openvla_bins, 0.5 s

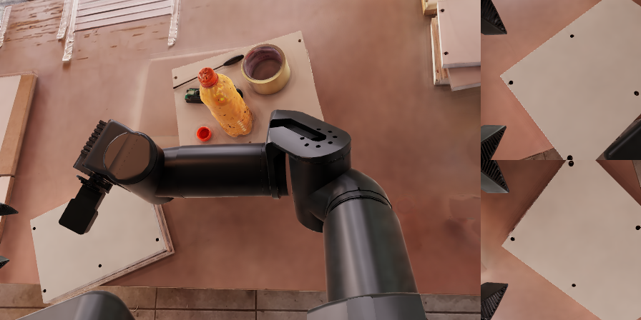R -230 43 935, -6 20 98, -89 -46 4, 103. L -489 160 968, 41 -2 91, -23 96 12, 103. Camera 902, -28 -33 -90

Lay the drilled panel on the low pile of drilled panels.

128 128 128 128 128 128 255 128 128 128 128 128 128 255
